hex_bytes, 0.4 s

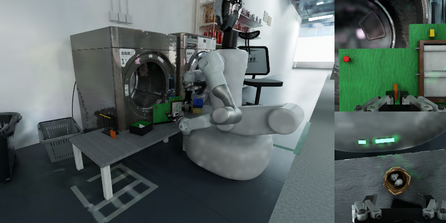R 165 434 1410, -7 100 1, -74 -5 -67, 78. L 2 433 1375, -44 -1 90, 90 0 44, 9. Camera 758, 0 29 96, 100 -1 0

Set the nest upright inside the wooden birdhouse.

80080080080080080033E7F980F8097F17FF824CCD
